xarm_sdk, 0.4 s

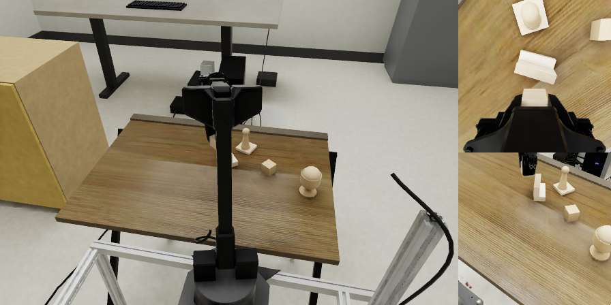R 354 85 87, 2 1 -100, -66 -75 -2, 27. Camera -283 -53 562, 77 13 -62, 17 -99 0
arm.set_servo_cartesian([354.0, 85.1, 87.1, -179.1, -0.4, -41.7])
arm.set_gripper_position(437)

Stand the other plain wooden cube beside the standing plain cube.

arm.set_servo_cartesian([366.4, 20.5, 81.9, -179.3, -0.3, -41.8])
arm.set_gripper_position(269)
